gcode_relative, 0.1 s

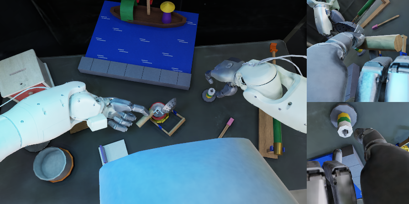R 477 -212 87, 0 0 -100, -98 -19 0, 35, tips -44 -74 199, -40 -115 198, -20 -77 98, -1 -80 91, 17 -86 81. L 385 38 134, -41 -91 3, 4 -6 -100, 16, tips -43 86 193, -42 110 193, -20 75 101, 1 78 94, 18 84 83. Camera 173 44 791, 36 -4 -93, -11 -99 0

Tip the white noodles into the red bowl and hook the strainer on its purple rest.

T1 G91 G1 X0.0 Y0.0 Z0.0 A0.0 B0.0 C0.0 S36.4
T2 G91 G1 X-3.5 Y0.0 Z7.2 A-3.0 B-2.9 C-0.9 S0.0
